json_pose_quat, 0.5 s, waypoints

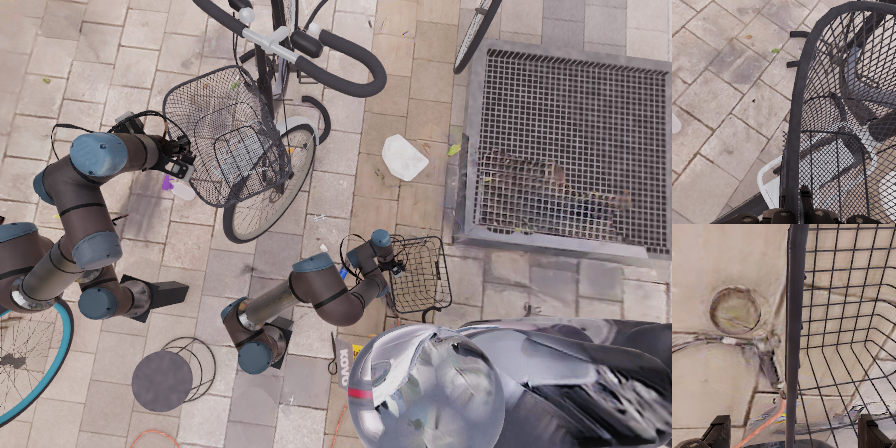R 428 -727 246, -42 -39 -82, 42 -88 21, 87. L 558 14 968, 36 6 -93, 66 -72 22, 5. Camera 389 -476 1812, 12 4 -99, 31 -95 0
{"right": {"position": [0.428, -0.727, 0.246], "rotation": [0.160, 0.936, 0.179, -0.255], "gripper": 0.087}, "left": {"position": [0.558, 0.014, 0.968], "rotation": [0.044, 0.909, 0.372, 0.183], "gripper": 0.005}}

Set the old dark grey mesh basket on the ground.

{"right": {"position": [0.428, -0.728, 0.246], "rotation": [0.160, 0.937, 0.179, -0.255]}, "left": {"position": [0.393, -0.033, 1.009], "rotation": [0.107, 0.929, 0.318, 0.154], "gripper": 0.000}}
